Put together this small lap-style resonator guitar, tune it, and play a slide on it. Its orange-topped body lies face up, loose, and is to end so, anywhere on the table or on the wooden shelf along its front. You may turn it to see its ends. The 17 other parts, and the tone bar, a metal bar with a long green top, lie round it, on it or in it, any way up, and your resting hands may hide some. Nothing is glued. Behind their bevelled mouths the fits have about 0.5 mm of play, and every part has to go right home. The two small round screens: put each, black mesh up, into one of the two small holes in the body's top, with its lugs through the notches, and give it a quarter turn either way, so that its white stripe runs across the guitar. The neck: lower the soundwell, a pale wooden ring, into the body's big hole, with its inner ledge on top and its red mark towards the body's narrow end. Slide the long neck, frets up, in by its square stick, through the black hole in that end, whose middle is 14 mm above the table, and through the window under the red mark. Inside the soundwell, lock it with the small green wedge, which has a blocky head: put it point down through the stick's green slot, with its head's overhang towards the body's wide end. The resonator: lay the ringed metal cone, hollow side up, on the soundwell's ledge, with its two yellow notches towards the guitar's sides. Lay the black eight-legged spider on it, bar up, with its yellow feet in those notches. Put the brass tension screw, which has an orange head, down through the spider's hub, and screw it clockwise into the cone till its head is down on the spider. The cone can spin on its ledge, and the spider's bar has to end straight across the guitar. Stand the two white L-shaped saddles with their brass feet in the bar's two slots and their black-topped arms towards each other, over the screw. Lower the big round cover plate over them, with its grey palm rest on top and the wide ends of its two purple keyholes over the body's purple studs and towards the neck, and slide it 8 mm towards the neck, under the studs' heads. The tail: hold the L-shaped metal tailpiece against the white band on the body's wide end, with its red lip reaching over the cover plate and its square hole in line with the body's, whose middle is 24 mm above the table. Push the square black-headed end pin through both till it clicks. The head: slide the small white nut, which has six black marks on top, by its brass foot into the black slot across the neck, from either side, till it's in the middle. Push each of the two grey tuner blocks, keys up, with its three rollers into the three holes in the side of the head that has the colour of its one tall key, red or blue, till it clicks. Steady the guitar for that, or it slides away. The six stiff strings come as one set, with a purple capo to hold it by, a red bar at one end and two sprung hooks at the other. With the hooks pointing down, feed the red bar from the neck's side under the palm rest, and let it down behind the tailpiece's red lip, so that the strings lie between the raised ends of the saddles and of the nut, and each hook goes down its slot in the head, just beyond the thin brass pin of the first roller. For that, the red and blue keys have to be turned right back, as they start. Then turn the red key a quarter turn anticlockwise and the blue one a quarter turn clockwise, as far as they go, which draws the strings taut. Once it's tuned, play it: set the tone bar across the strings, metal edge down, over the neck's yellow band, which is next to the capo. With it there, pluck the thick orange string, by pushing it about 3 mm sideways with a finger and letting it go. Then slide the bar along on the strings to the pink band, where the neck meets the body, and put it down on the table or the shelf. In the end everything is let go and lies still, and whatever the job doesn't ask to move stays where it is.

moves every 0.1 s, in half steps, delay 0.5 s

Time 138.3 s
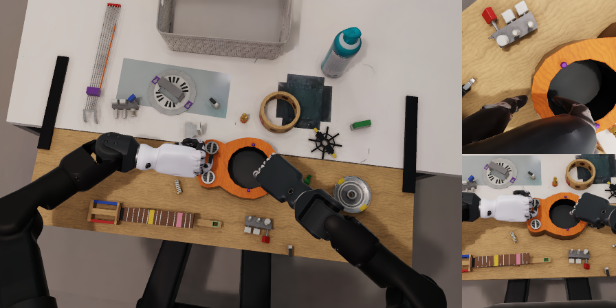C579 R523744278501600500421500562035e586700218 L482739296534582546580499441040e400693253

R498500500500498502489 L479494497491486495500
R500500500500500500489 L459488493483474492500
R502502498500500500495 L440488492477470491500
L434492490475470491500
L436490488475470491500e439482468
Re503486506 L436490486475470491500e443478467
Re503484506 L436490488475472491500
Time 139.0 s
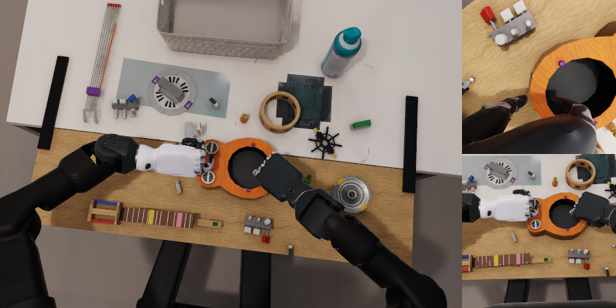C579 R523743279500600501421499562032e586700218 L482737295534583545583495445040e398692252

L436488488475472491500
L436488490477470491500
L438488490477470491500
R505494520495512507500 L440488488477470491500
R513488539492526515500 L438488488477470491500
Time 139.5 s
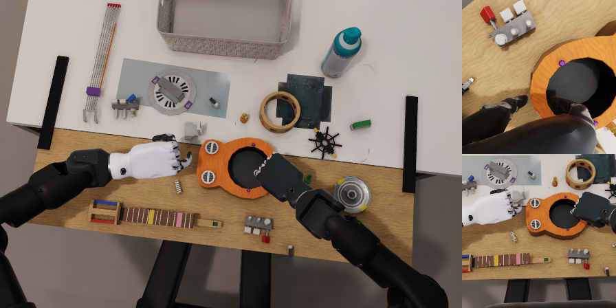C579 R523744278500600501422499562029e586699218 L468733293532588534593477472040e384690245

R519490554492534517500 L438488488477470491500
R517494554492532517500 L438488490477468491500
R515498553490532519500 L440486488475468491500
R515500553490532519500 L440486488475470491500
R515500554490532519500 L440486490477470491500
